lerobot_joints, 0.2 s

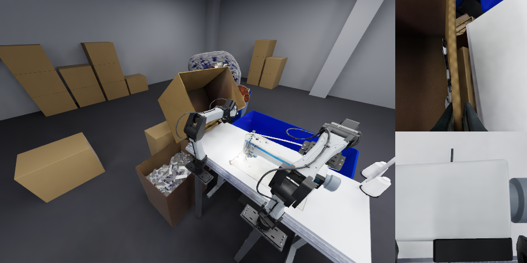R joints -12 77 98 -83 -6 -11, 277 -271 313, 49 0 -87, 1 -100 0, 98. L joints 3 77 67 -29 -26 39, 383 327 254, 67 48 -57, -8 -71 -70, 9. Camera -417 -184 792, 56 57 -60, 71 -70 0
{"right_j1.pos": -12.3, "right_j2.pos": 76.6, "right_j3.pos": 98.2, "right_j4.pos": -82.8, "right_j5.pos": -5.9, "right_j6.pos": -11.0, "right_grip.pos": 100, "left_j1.pos": 3.1, "left_j2.pos": 77.3, "left_j3.pos": 67.5, "left_j4.pos": -29.4, "left_j5.pos": -26.4, "left_j6.pos": 38.6, "left_grip.pos": 9}

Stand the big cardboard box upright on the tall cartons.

{"right_j1.pos": -12.3, "right_j2.pos": 76.6, "right_j3.pos": 98.2, "right_j4.pos": -82.8, "right_j5.pos": -5.9, "right_j6.pos": -11.0, "right_grip.pos": 100, "left_j1.pos": 2.6, "left_j2.pos": 76.9, "left_j3.pos": 67.9, "left_j4.pos": -28.2, "left_j5.pos": -21.2, "left_j6.pos": 42.7, "left_grip.pos": 0}
